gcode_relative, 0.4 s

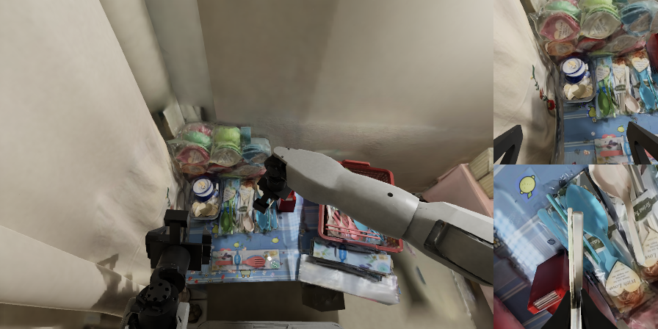R 538 -16 136, -1 0 -100, 56 83 -1, 8. L 353 218 329, 81 5 -58, -2 -99 -12, 88. Base. Camera 158 60 889, 56 2 -83, 1 -100 -2

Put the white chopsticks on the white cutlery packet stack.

T1 G91 G1 X8.0 Y42.0 Z-3.7 A0.3 B0.5 C10.8 S0.0
